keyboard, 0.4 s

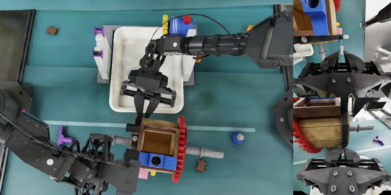R -21 712 159, -20 47 -86, -97 -1 22, 0. L -100 655 17, 26 96 -4, -16 0 -99, 13. Camera 785, -1 95 30, 100 1 0

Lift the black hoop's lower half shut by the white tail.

L> a1 f2 x13
